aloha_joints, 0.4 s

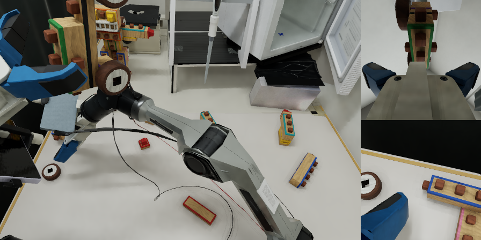R joints 52 137 -128 28 47 83, 302 296 88, 0 70 -71, 99 10 10, 75. L joints -18 27 -50 -74 32 18, 154 123 532, 63 -70 33, 76 65 -5, 29. Camera -136 -16 705, 66 -5 -75, -3 -100 5
[-0.318, 0.474, -0.875, -1.291, 0.555, 0.319, 0.20, 0.903, 2.391, -2.227, 0.486, 0.817, 1.457, 0.52]

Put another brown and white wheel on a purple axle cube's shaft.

[-0.318, 0.474, -0.875, -1.292, 0.555, 0.318, 0.00, 0.954, 2.441, -2.236, 0.462, 0.787, 1.500, 0.52]
